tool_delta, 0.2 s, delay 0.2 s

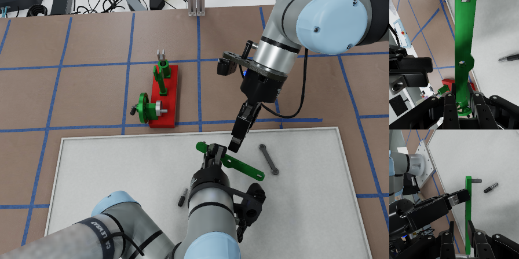R 69 567 217, -34 71 -62, 34 71 62, 25. L 14 609 209, 2 67 75, -34 71 -62, 20. Camera 792, -3 91 41, 100 4 0

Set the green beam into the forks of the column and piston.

R500499499500500500501 L482497491496501497480
